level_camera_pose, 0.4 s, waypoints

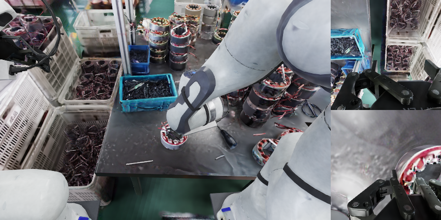R 106 686 444, 2 100 -1, -94 2 -34, 25. L -384 337 431, 0 89 45, -100 4 -7, 88. Camera 719, 2 76 65, 100 -3 0
R527671361502600499406502466025 L404584358500589545400504493088

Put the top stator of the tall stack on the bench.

R524672365500600501406501466000
